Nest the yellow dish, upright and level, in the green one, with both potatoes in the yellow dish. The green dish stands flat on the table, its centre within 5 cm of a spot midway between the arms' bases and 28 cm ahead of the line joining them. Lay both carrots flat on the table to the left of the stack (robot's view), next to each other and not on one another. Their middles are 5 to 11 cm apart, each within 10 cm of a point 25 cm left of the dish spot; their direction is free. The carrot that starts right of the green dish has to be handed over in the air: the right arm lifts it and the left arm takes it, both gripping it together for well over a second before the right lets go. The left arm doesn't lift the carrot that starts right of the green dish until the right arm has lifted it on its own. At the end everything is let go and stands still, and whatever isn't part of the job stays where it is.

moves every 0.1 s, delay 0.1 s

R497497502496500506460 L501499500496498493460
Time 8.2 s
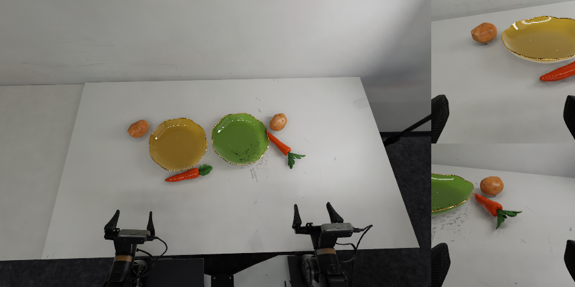C566 R580699275495528596599486509100 L436700267498536593599513498100

R493493504492500511460 L503497501493496486460
R487487511486501521460 L506494503488493476460
R482483517482501528465 L508490505485490469470
R478485526478503532478 L510490508482487465483
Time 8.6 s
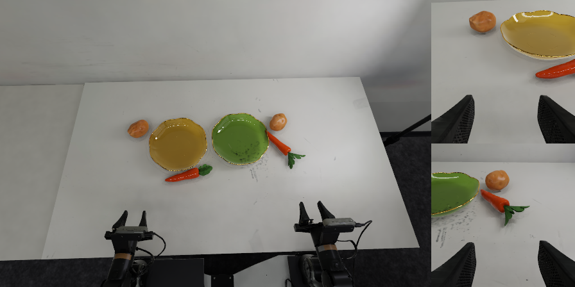C566 R578696277490537592599500510047 L436699268499545589600499502048

R476489532476505532492 L511491510481485463494
R474496539475507532500 L512493513481484464500
R473501544475508531500 L513494515480482465500
R472510549474510531500 L514495518480481466500
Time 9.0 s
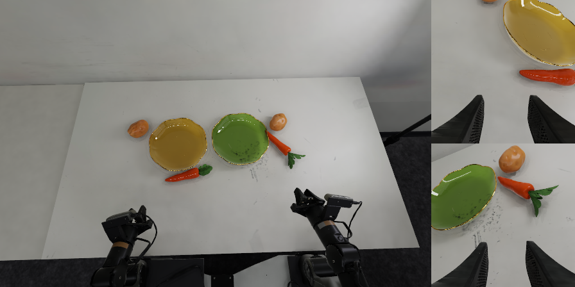C566 R570691288478555580593536500032 L438696272506562578591464522037

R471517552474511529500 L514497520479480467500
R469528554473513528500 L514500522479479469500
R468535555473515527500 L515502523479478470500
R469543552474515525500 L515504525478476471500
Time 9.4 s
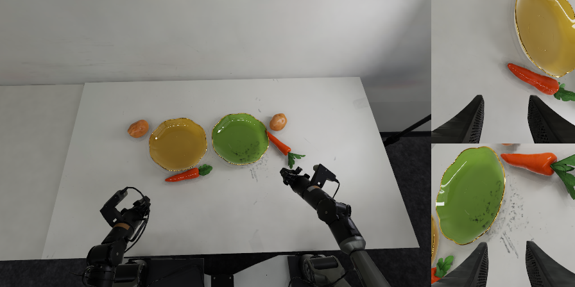C566 R563695304469568567579558478032 L440696278513574566570446547037

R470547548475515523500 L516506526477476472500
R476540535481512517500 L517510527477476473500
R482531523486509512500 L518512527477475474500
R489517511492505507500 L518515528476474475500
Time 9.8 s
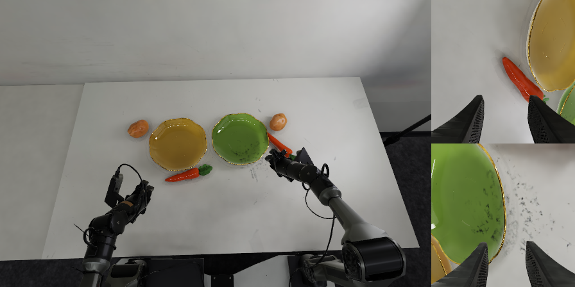C566 R553712322461577551556563447032 L443699288522584549531446578037

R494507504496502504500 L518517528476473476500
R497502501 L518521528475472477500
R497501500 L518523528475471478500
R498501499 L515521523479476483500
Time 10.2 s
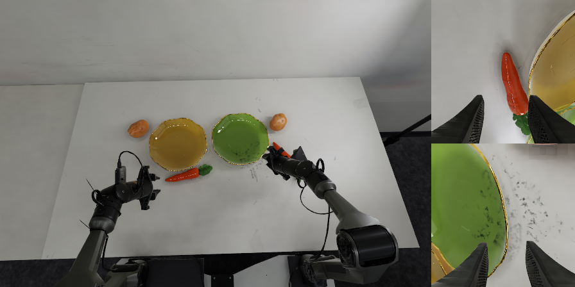C566 R552714324460577549551563442032 L446706296530589535499463593037

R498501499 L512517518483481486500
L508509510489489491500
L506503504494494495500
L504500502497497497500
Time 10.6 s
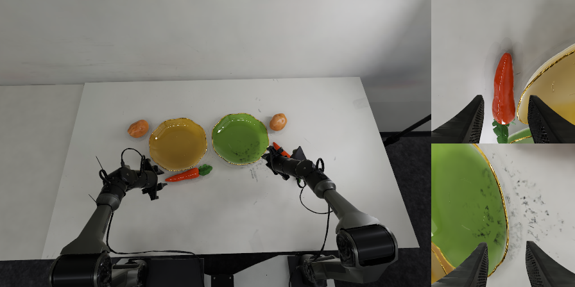C566 R551714324460578549551563442032 L449713302537590525473484595037

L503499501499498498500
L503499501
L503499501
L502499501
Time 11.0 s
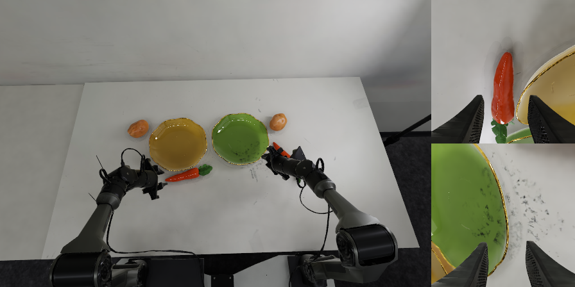C566 R551714324459578548551563442032 L449713303537589525471485595037

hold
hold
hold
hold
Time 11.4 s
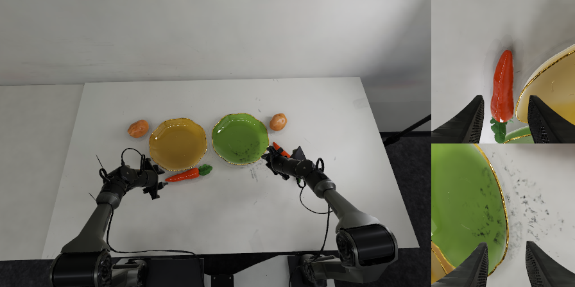C566 R551714324459578548551563442032 L450713303538589525471486595037

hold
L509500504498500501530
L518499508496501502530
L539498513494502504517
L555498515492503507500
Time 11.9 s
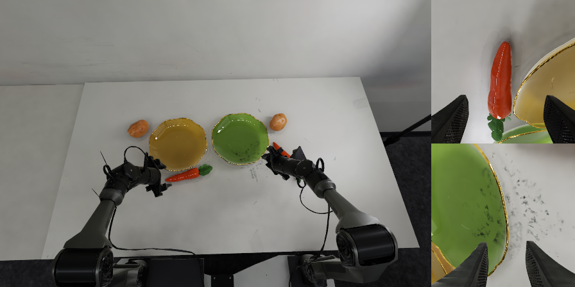C566 R551714324460578548551563442032 L454712305538590523470489595065

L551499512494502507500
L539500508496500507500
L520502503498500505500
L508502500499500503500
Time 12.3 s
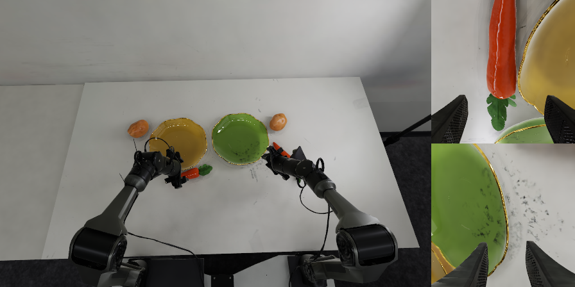C566 R551714324460578548551563442032 L469711310533593516472493596066

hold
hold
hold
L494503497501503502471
